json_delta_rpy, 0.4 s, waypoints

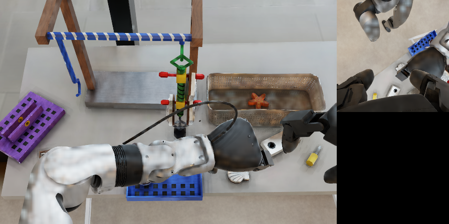R 236 -168 232, -14 36 -92, 49 83 25, 52, tips -23 67 126, -22 128 118, -53 60 57. L 300 -89 65, 21 -7 -97, 8 -99 9, 59, tips 6 48 129, 6 117 134, 42 40 58. Camera -3 -1 702, 55 5 -83, 6 -100 -2

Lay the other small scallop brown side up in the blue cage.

{"right": {"position": {"x": 0.8, "y": -0.6, "z": 1.4}, "rotation": {"roll": 0.2, "pitch": -0.2, "yaw": -0.3}, "grip": 0.62, "thumb": {"thumb_x": 0.2, "thumb_y": 0.8, "thumb_z": 0.0}, "index": {"index_x": 0.2, "index_y": -0.6, "index_z": -0.1}, "middle": {"middle_x": 0.0, "middle_y": 0.0, "middle_z": -0.1}}, "left": {"position": {"x": 8.5, "y": -15.7, "z": -18.6}, "rotation": {"roll": 5.6, "pitch": -2.3, "yaw": -2.1}, "grip": 0.60, "thumb": {"thumb_x": 0.1, "thumb_y": -0.5, "thumb_z": 0.0}}}
